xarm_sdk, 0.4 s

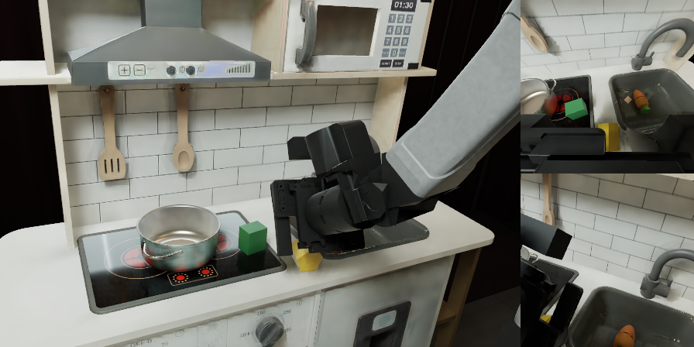R 358 23 26, 81 -14 -57, -18 -98 -1, 74. Camera -115 347 387, 82 -42 -39, -43 -90 6
arm.set_servo_cartesian([358.3, 22.8, 25.8, -179.0, -55.5, -11.1])
arm.set_gripper_position(846)

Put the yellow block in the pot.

arm.set_servo_cartesian([355.7, 22.2, 22.8, -179.4, -55.0, -10.7])
arm.set_gripper_position(848)
